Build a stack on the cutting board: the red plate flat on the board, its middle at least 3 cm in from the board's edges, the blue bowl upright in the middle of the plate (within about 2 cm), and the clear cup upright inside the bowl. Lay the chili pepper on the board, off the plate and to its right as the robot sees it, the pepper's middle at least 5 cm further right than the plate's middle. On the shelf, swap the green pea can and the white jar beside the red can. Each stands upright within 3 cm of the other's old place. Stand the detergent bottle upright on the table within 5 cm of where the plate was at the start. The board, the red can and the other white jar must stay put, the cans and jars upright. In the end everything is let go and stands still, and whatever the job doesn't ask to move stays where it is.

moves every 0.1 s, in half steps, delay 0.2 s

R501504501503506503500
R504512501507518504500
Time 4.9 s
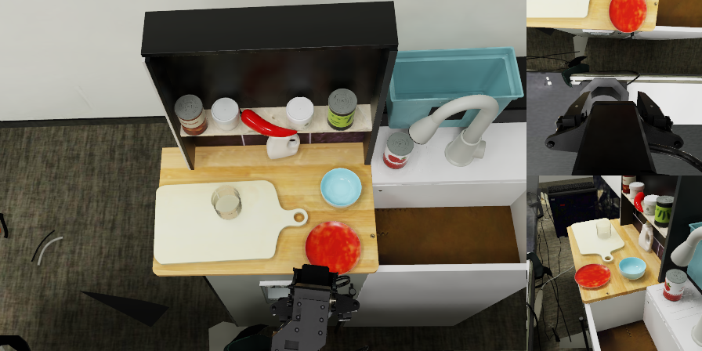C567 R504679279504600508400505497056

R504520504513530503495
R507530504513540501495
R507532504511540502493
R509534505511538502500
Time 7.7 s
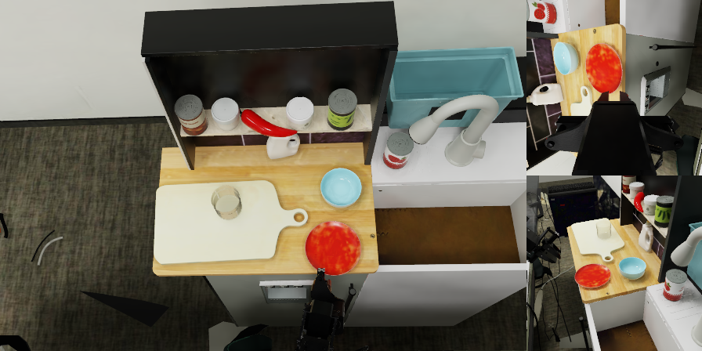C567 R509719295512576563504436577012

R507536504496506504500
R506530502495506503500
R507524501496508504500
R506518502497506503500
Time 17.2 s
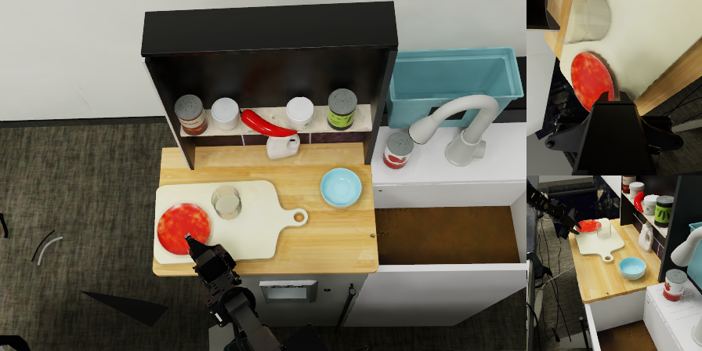C567 R457729313461576551454435561013

R568464523490528494500
R573480533488534495500
R550490528493524496500
R552494525491522495500
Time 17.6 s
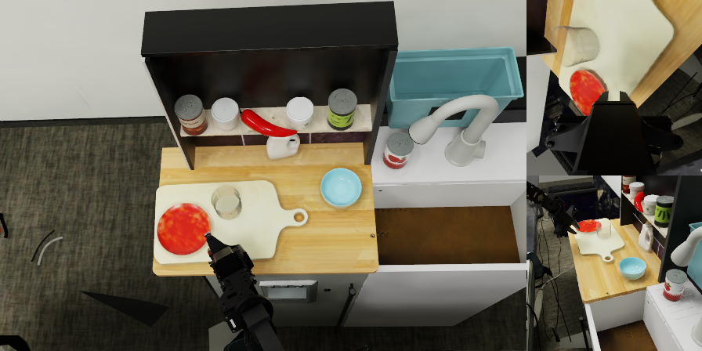C567 R467724312472583548458444572013

R565500526484528494500
R551500524490524496500
R554502524488524495500
R567504524483528493500
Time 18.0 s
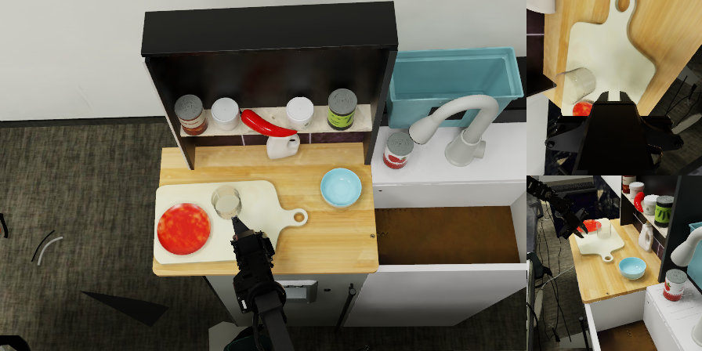C567 R477723316482587546468451581013

R552502522488522495500
R554502521488522495505
R567502524483528495505
R556500521488522495500
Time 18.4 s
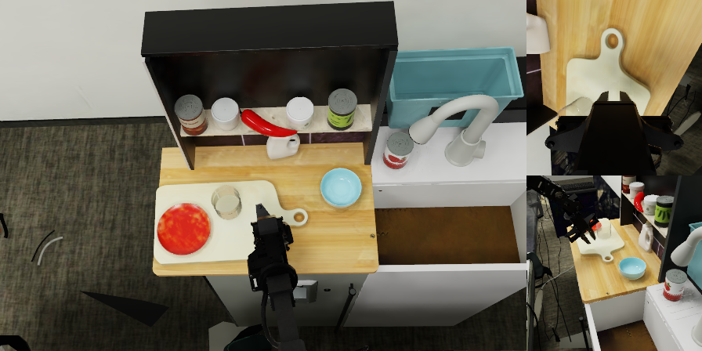C567 R487724320490592539478460589014

R559502521487522497500
R568502523481526497500
R559502521489524498500
R556502515489520498500
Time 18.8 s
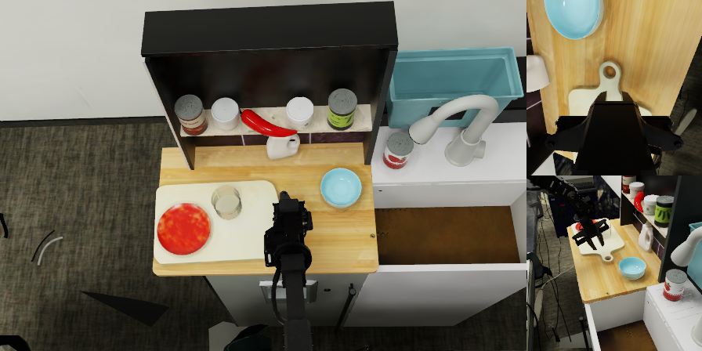C567 R497724324496595530490470595017

R558502516486520498500
R558500519489520498500
R543502512491516498500
R536502508491512498500
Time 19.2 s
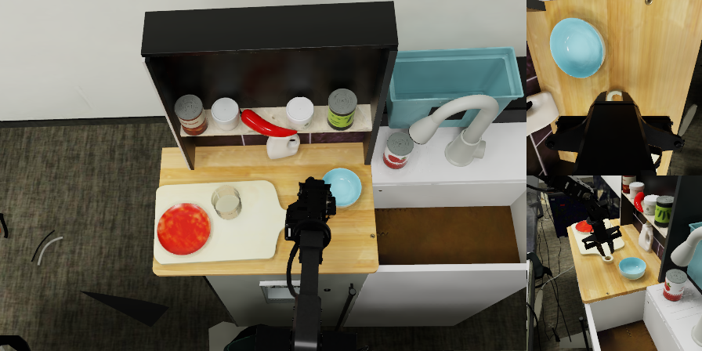C567 R506724328500598522503478598017

R533500508491510498500
R533500508494510498500
R529500507494510498500
R527500505494508498500
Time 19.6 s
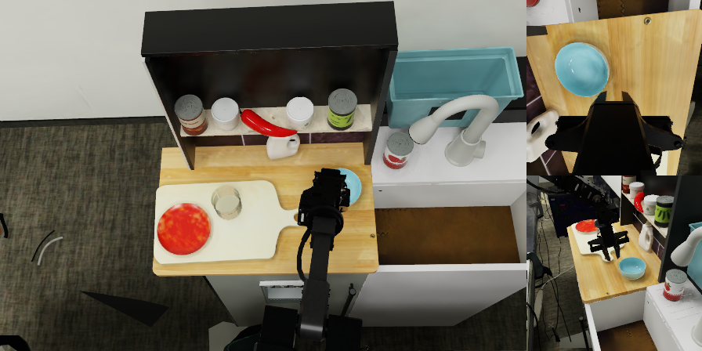C567 R511724330500599517509483598017

R523500504494506498500
R524500503496508496500
R524500503496508496500
R521500503496506499500
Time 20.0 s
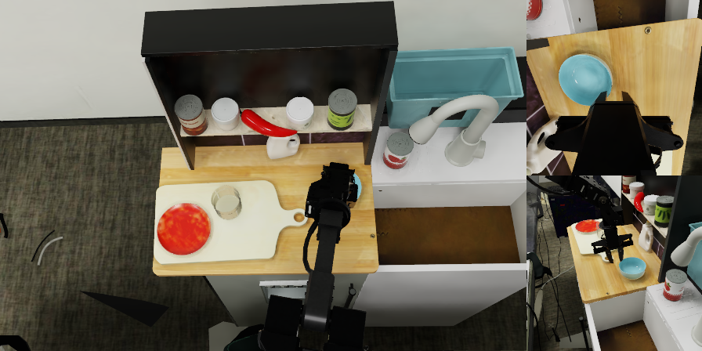C567 R514725331500599514512486598017

R517498502
R511498499
R510498501
R510498498
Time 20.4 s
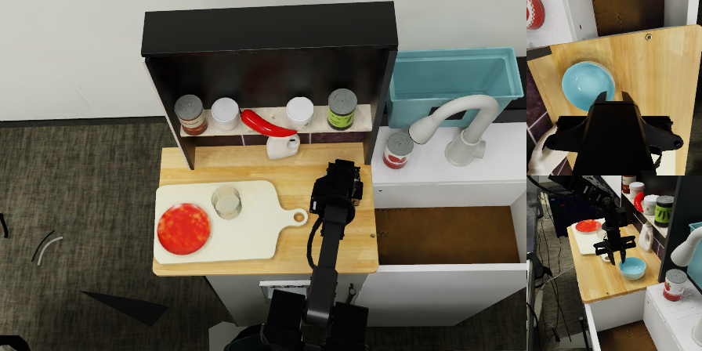C567 R516725331501599513514487598017

R510498501
R508500499
R506500500
hold
hold
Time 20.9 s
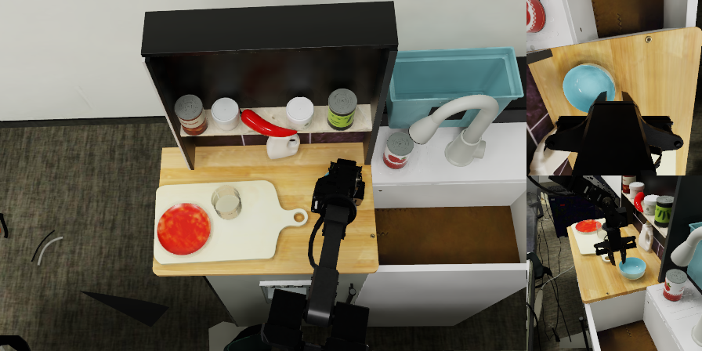C567 R517725332501599512514488598018

hold
R501514499
R500528497
R501536496
R501534499
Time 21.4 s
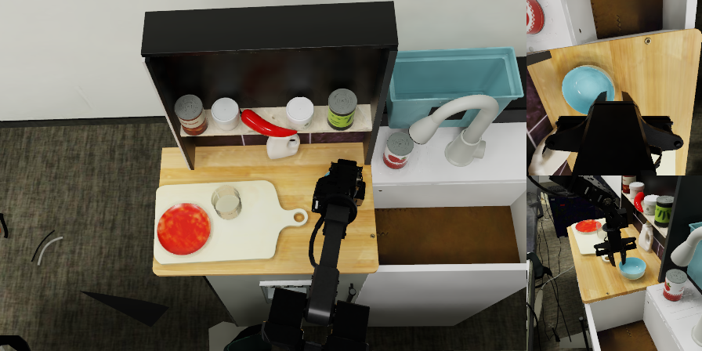C567 R517726332501599512514488598018

R500526497
R500518497
R500510500500502500482
R500506497499502499482
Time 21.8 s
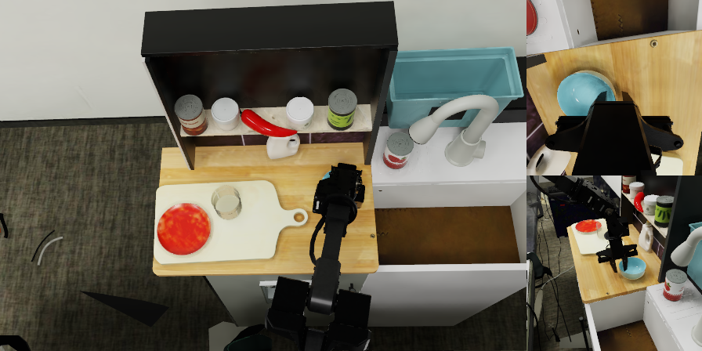C567 R517730332502599513514487598018

R500504497500500500495
hold
hold
hold
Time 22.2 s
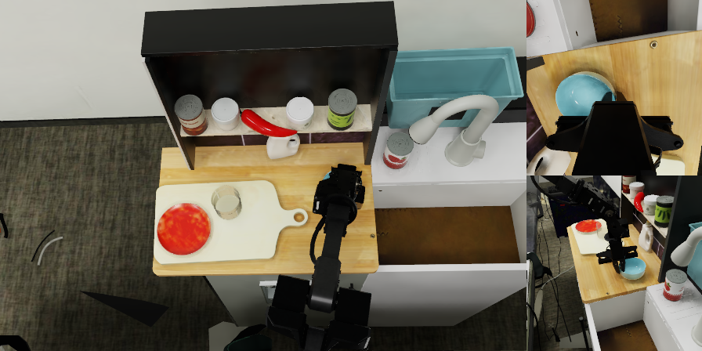C567 R518731332502599512516487598005

R499486504
R501470508504500498496
R501464508
R499462504
R500470506
R500484506
R499490504
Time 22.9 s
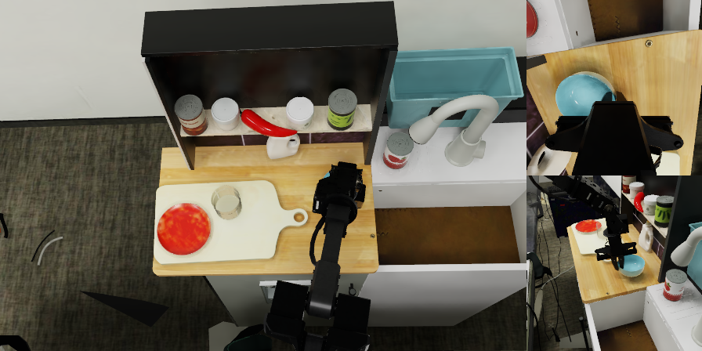C567 R518728332502599511516488598005

R500490503
R500492503
R499492504
R500494503
R499494501
hold
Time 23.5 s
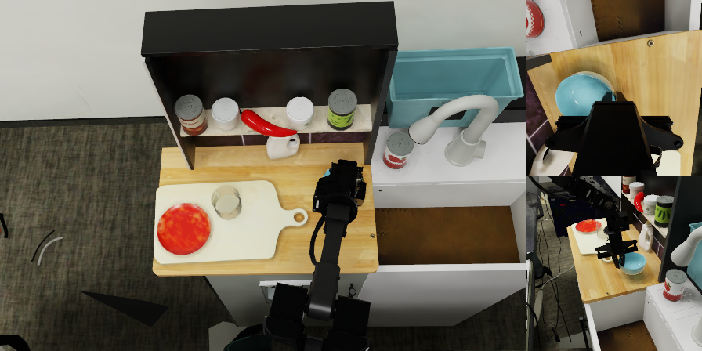C567 R518727332502599512516487598005

hold
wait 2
R493488496
R488474495499496501496
R467466492500488500496
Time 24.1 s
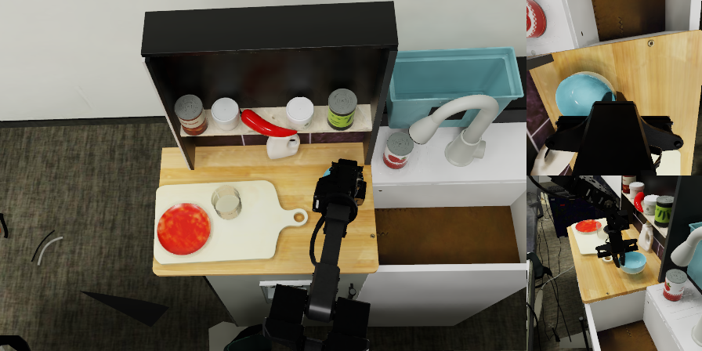C567 R518726332502599512516487598005

R446464489500482500496
R446472489500482500496
R438482488500478500496
R431488481499476501496
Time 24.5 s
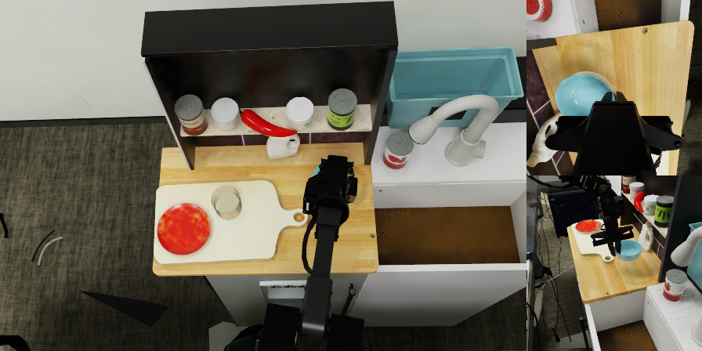C567 R512719331502599513510487599005

R427490480499474501496
R425490482500472500496
R422490482500472500496
R431492481499474501496
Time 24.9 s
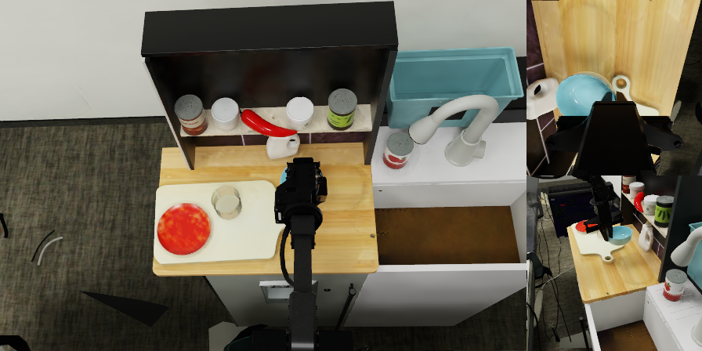C567 R500715329500599514495486599005

R431494481497472500496
R428494482499472499496
R432492483500474500496
R431492484500472500496
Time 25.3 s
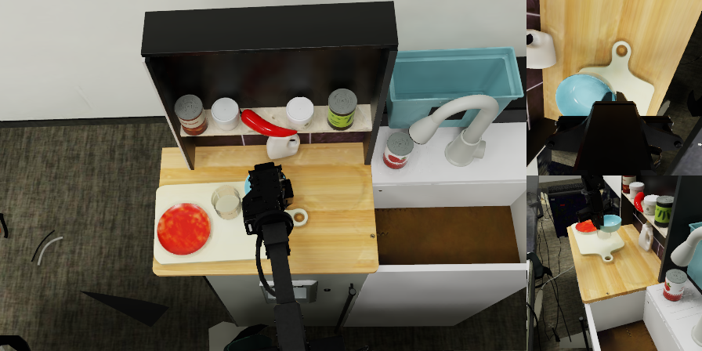C567 R487713326497599514477486596005

R427492483500470500496
R432496483499474499496
R431502484499474499496
R428512482499470499496
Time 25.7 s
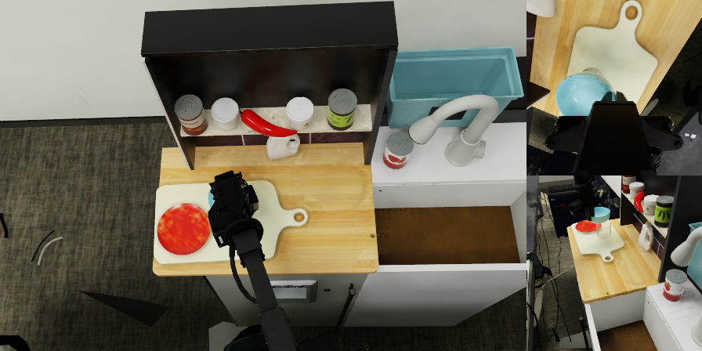C567 R475712322495599512462487592005

R432518483499474499496
R445536486499480499496
R460548488499484499496
R468550488497486497496
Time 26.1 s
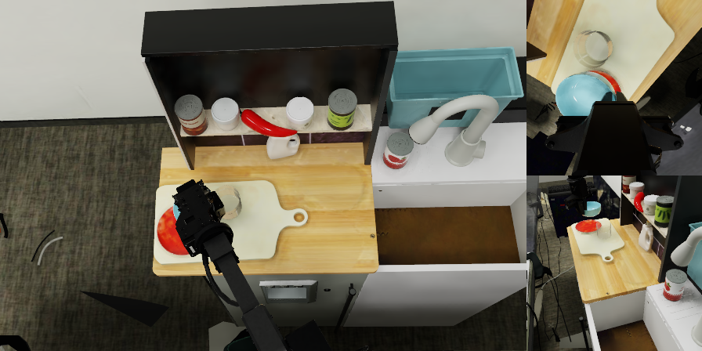C567 R461712319493599511446487583005

R478538491497490497496
R490536491497494497496
R495534493
R498534493
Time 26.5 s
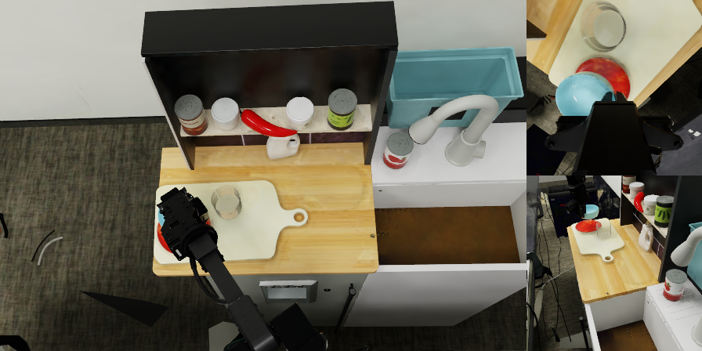C567 R455718318491599512441485579005

R498530493
R498524493
R498522496
R498522496
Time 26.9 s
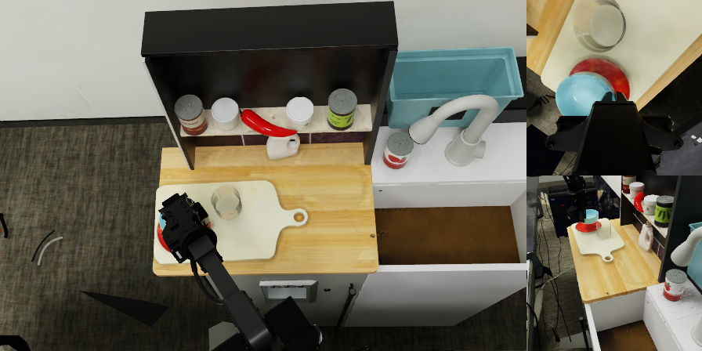C567 R455722318491599511440486579005

R500524494
R500522494
R500518494
R500512494
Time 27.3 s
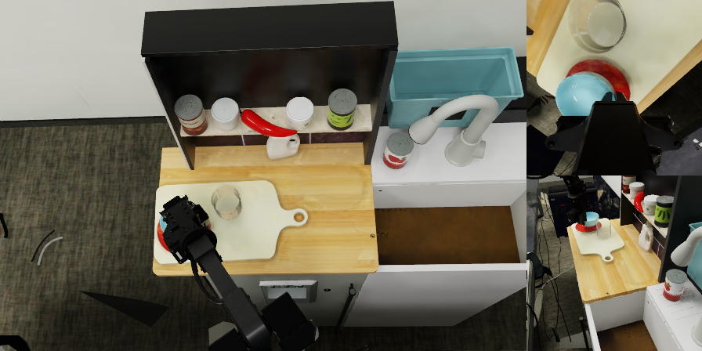C567 R455725318491599511440486578005

R500510494
R498508496
R498508496
R498508496
R498506496
R500504497
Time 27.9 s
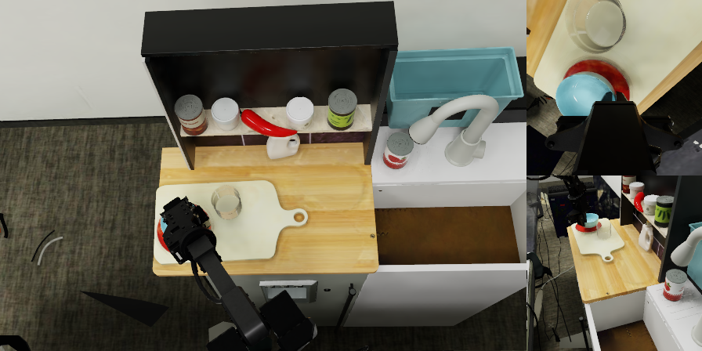C567 R455726318492599511439486578005

hold
hold
hold
R500500500500498500514
R500500500500498500514
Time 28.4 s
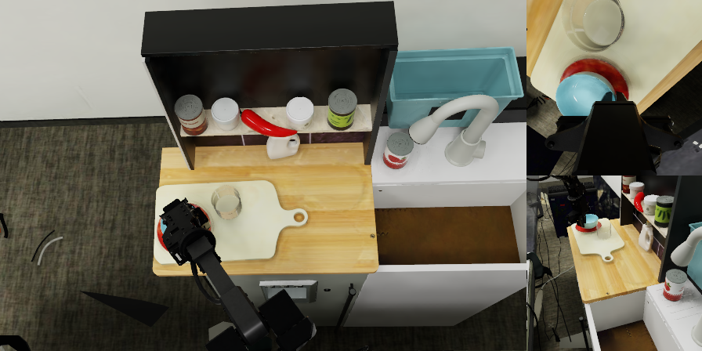C567 R455727317492599511439487578005

R500500500500498500510
hold
hold
hold
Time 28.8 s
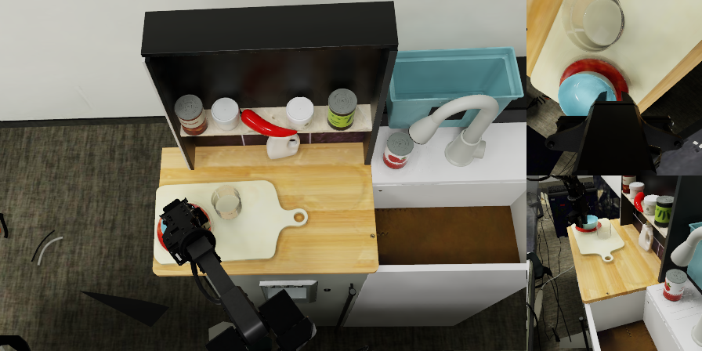C567 R455727317492599511439487578017

hold
R503480503500502500500
R507458504501504501500
R528438517499514501500
R546420530497522500500
R553436542497526500500
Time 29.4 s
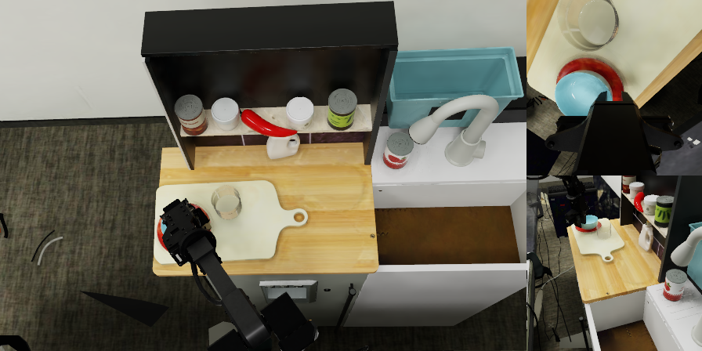C567 R456724316494599508439490579017

R554460545497526500500
R546478536496522499500
R534484525496516499500
R527502518494512500500
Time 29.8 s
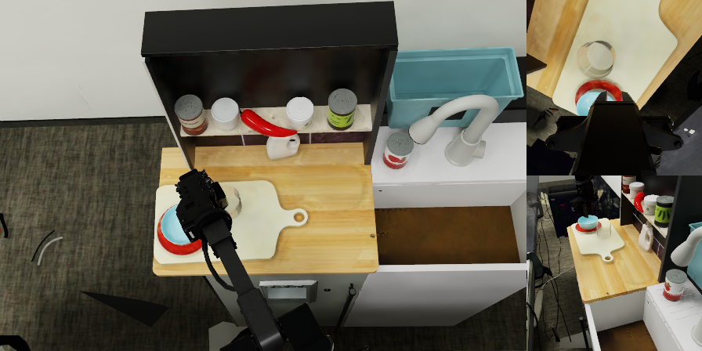C567 R465713323497600507451492587017

R522510517497510500500
R519512514497508500500
R515510510497508500500
R513506512499508501500
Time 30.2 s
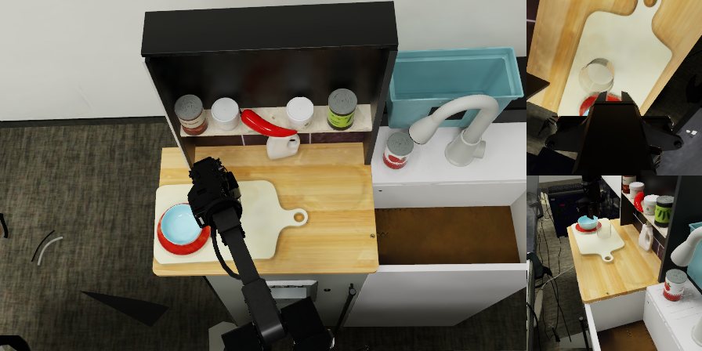C567 R469714326499600504457496590017

R512508508
R507512504
R504514501499502501500
R504508504
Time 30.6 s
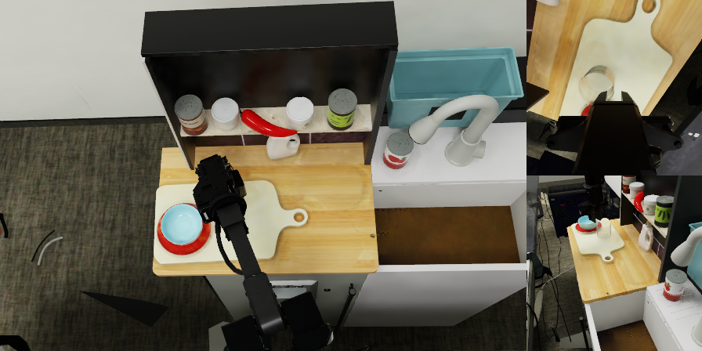C567 R471716328499600504459496591017

R506504502
R504500501
R504500501
R503500503
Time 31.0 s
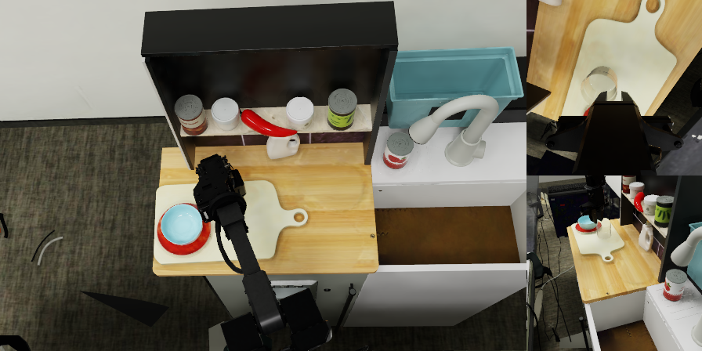C567 R470717328499600505459495591017

R504500501
hold
hold
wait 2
R501512499
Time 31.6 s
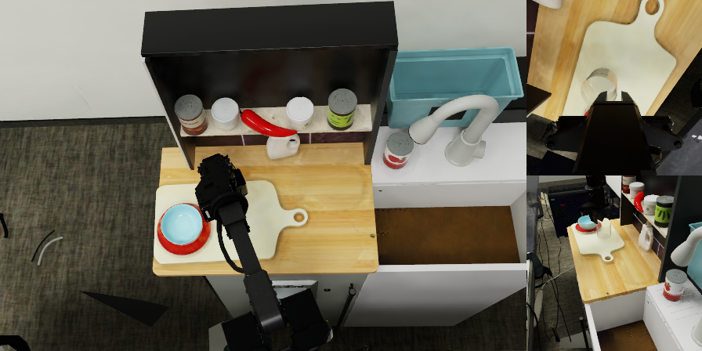C567 R471717328498600504460495591017

R503522497499500499500
R503530497
R501534499
R501528499
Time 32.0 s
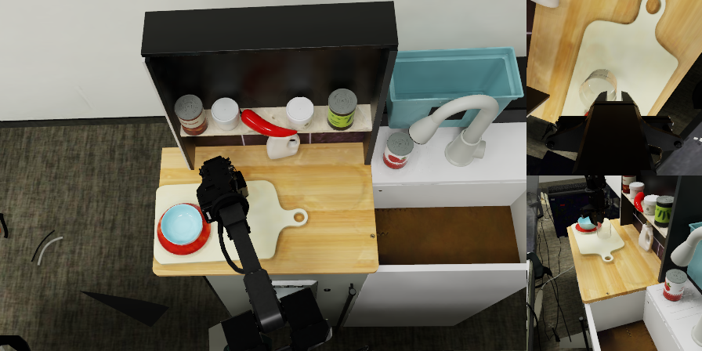C567 R471719328498600505460495591017

R504520498
R503510500497500497482
R503504500497500497482
R500502500500500497495
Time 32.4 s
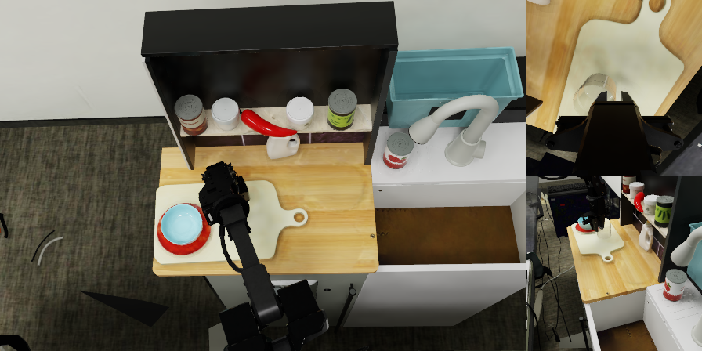C567 R471724328498600504460496591011

R500502500501500499495
R500502500499500499495
R499486504501500499495
R498470509504500501495
R499466504
R498462506
R499472504
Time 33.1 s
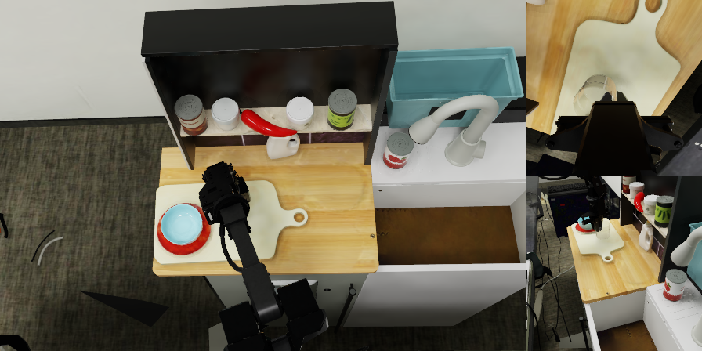C567 R472723328499600502460498592006

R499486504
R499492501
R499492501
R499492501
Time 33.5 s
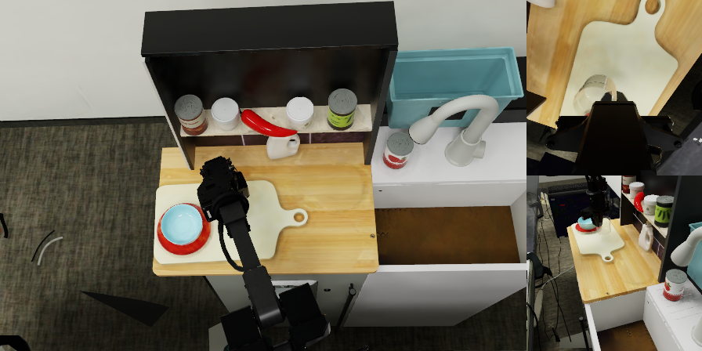C567 R471720328499600503460497592006

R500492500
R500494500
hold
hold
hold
